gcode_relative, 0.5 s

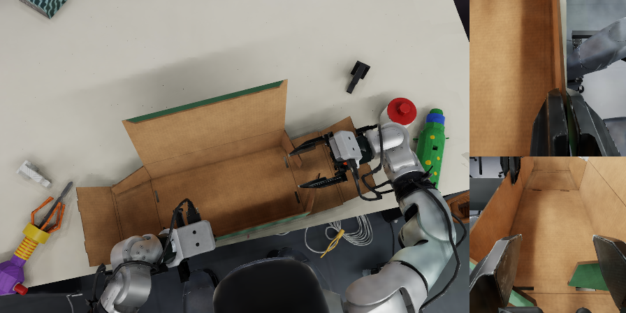R 259 -131 90, -2 98 -22, 100 2 0, 58. L 174 57 66, 5 -72 -70, -100 -3 -4, 2. Camera 76 37 933, 27 -6 -96, -23 -97 0

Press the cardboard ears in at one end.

T1 G91 G1 X-0.4 Y4.8 Z-1.9 A0.0 B-0.5 C0.3 S56.9
T2 G91 G1 X-1.8 Y0.3 Z-0.8 A0.2 B0.2 C-0.1 S0.0
